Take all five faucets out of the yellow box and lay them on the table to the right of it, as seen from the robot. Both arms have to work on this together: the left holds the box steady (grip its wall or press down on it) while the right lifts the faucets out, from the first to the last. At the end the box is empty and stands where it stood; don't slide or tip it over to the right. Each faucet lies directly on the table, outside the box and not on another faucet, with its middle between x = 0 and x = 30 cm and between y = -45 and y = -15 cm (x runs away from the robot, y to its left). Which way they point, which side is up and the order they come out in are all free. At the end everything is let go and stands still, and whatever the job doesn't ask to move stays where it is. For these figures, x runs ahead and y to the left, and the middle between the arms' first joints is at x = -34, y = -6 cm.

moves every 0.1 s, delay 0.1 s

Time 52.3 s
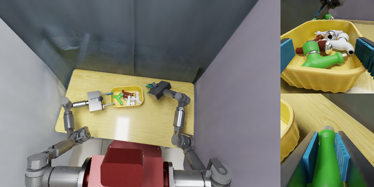C568 R517766376445564553572504570019e557732273 L454764350596513524525500403074e404739274

R500514500 L498506499
R500514500 L499506499
R500514500e510505500 L499506499
R500514500e511505500 L499506498
R501509500 L498506498
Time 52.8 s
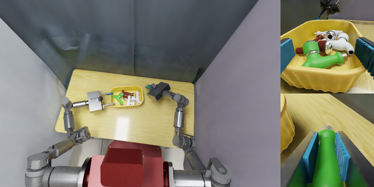C568 R516774376445564553572505570019e558734272 L454764350596512524525500403074e404739274

R501504500 L499506499
R501504500 L499505499
R500503500499500500517 L498506499
R500501500499500500517 L498506499
R500500500500500500510 L499506498
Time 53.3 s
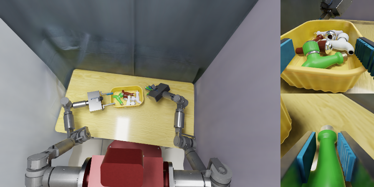C568 R516776376444565552572505570031e559734272 L454764350596512524525499403074e404739274

L499506498
L498506499
L499506499
R500476501 L499506499
R500452501 L498506498
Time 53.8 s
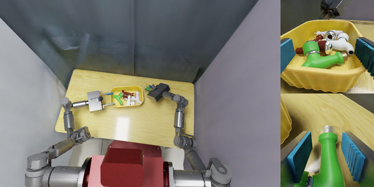C568 R516775376445565552572506570036e559733273 L454764350596512524525499403074e404739274

R485452493495503496500e492487513 L499506498
R471462484489506491500e483479516 L499506499
R481479489493503493500 L498506499
R495494498 L499506499
L499506499
